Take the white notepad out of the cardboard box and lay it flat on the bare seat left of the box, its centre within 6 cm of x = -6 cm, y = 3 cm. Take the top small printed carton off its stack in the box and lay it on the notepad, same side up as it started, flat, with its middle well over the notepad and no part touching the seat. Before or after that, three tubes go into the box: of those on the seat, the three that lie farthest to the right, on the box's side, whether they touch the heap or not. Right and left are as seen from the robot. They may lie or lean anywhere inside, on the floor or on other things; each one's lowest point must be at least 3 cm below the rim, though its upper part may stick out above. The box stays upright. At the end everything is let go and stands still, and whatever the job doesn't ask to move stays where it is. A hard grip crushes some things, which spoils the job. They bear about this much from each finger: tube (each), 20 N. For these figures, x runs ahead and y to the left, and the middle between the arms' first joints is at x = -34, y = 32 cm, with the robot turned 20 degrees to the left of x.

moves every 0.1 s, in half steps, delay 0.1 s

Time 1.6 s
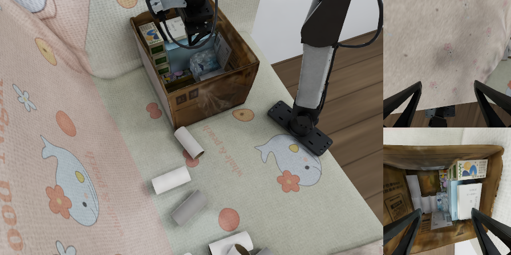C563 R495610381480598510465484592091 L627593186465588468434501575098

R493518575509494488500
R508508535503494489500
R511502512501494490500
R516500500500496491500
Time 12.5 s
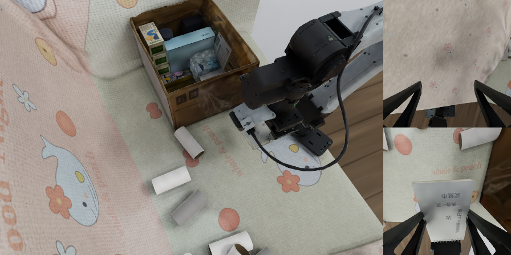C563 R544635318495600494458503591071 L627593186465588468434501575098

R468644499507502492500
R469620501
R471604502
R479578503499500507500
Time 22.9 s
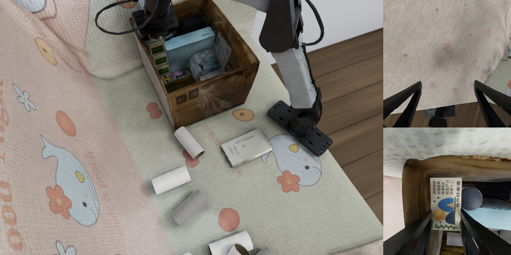C563 R476627387479594525589508544047 L627593186465588468434501575098

R505496504500500500495
R505496504500500500495
R504496503500500500506
hold
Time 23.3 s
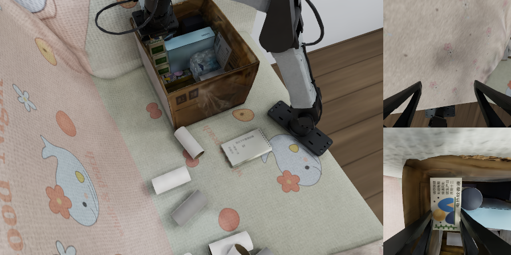C563 R476627387479594525589508544046 L627593186465588468434501575098

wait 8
R504472498494498506500
R504446495486496512500
R518414483482490517500
R531394474480484518500
R566396441490466510500
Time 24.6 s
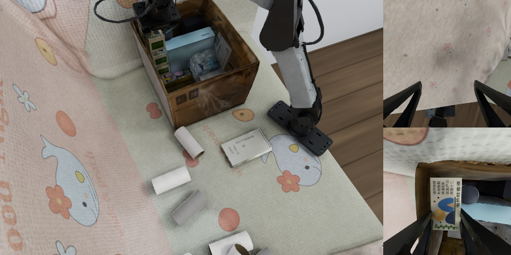C563 R477620386474595518587515546046 L627593186465588468434501575098

R590394414500452504500
R611412391508440502500
R616434384512432500500
R611470378511426503500
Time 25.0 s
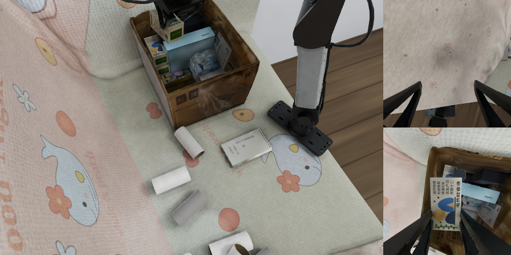C563 R492603376468594512575518563046 L627593186465588468434501575098

R604492381512422505500
R599504386512420509500
R591500388511418517500
R587496388512418521500
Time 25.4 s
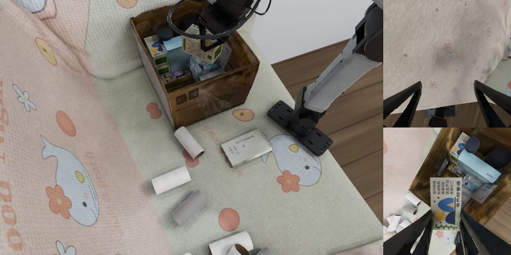C563 R517601353464593502542514590046 L627593186465588468434501575098

R584496388512418521500
R585500385511418519500
R591506384509418516500
R593538392508422507500
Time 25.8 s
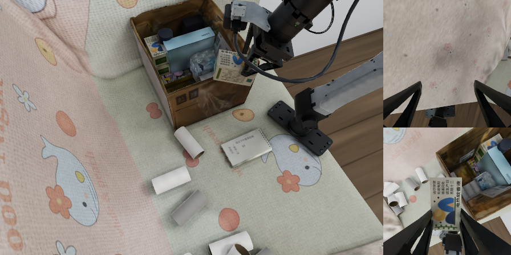C563 R531599337455589492503510599046 L627593186465588468434501575098

R592566402507428501500
R559612438508448489500
R523640471508468482500
R487654498506488483500
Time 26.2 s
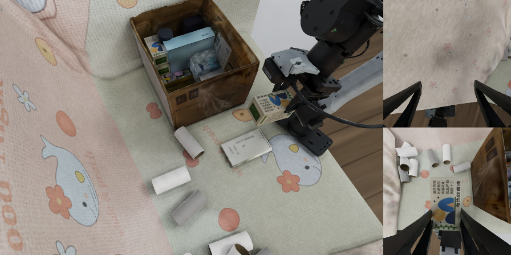C563 R549611321463590477463508593046 L627593186465588468434501575098

R465652499503488489500
R455636497498490501500
R453624494495490507500
R453594489494490515500
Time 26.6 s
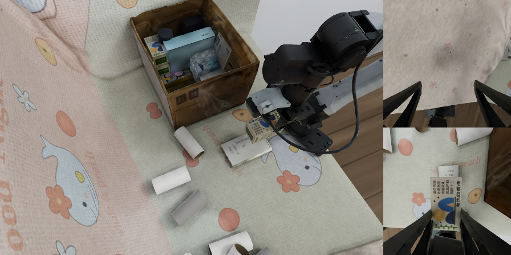C563 R551638324480596482461509592046 L627593186465588468434501575098

R455570488494494517500
R457534487492496518500
R462512489493498516500
R467502491493498513500
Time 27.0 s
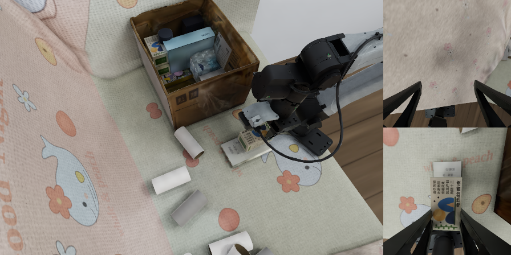C563 R549650324479596482458508591046 L627593186465588468434501575098

R475502488494498510500
R479502491495500507500
R482504492494500506500
R486504492496500505500
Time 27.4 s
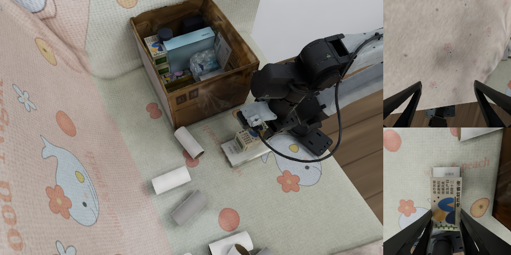C563 R547649323476595480457508590046 L627593186465588468434501575098

R490502494
R494500497
hold
hold
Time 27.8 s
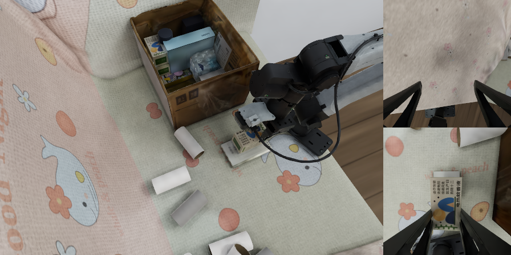C563 R545649323473594479457508590046 L627593186465588468434501575098

hold
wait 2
R503512501
R503520501
R502528499
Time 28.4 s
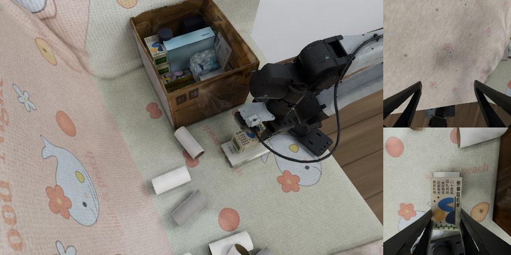C563 R545650323474594479457508590046 L627593186465588468434501575098

R499528498500498500500
R495526498
R495524498
R495516498499498503518
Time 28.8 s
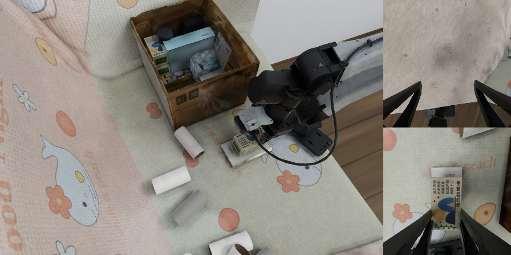C563 R546655323475594479457509590046 L627593186465588468434501575098

R495508498499498503518
R497504499499498503511
R503504501
R505506502
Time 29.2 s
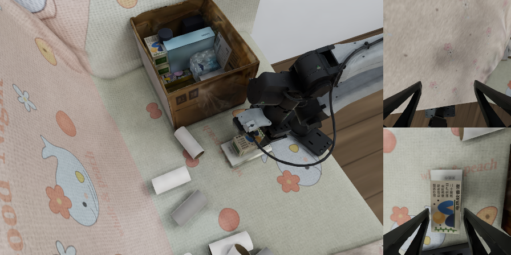C563 R545656322473594478457509590064 L627593186465588468434501575098

R507506501
R503478501
R497448499
R471416493502514499500
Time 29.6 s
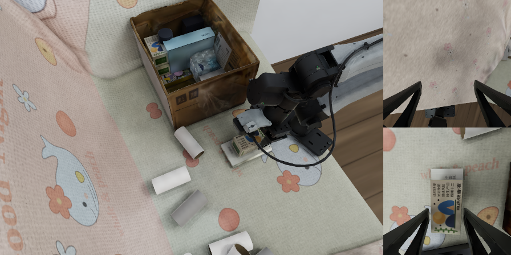C563 R545656322473594478456509589064 L627593186465588468434501575098

R446396489504530498500
R434426488506556494500
R434460495508580493500
R433484503510596497500
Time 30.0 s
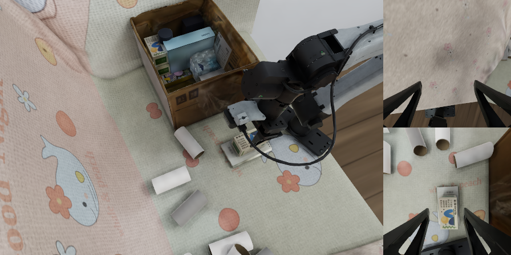C563 R536643318470593480466510594064 L627593186465588468434501575098

R416482505512604505500
R402474504512610514500
R396472502511610519500
R398476501511610519500
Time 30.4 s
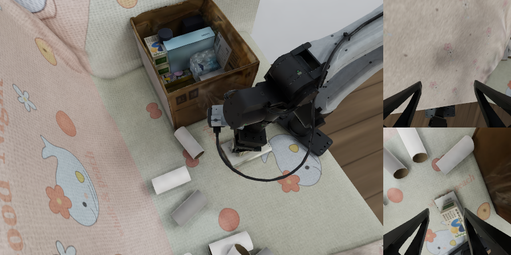C563 R525644316472596501514503599064 L627593186465588468434501575098

R402480504512610518500
R408482503514604517496
R421486507515600515500
R448488513515582510500
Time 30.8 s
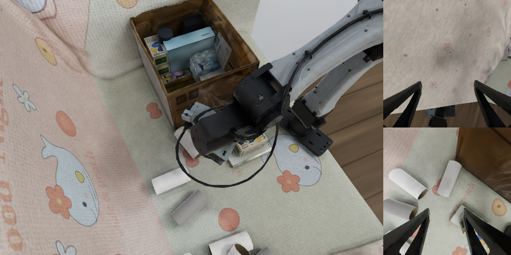C563 R511643313470594515554504584061 L627593186465588468434501575098

R469488519515566506500
R493488524517544502500
R505488525516528500500
R512490526517516498500
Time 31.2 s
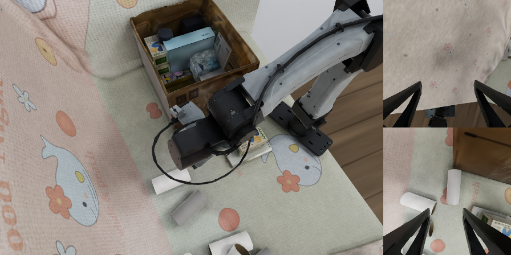C563 R505643311472593523576507565060 L627593186465588468434501575098

R511492524516510496500
R510492522516508496500
R509490520516506496500
R508492518514504497500
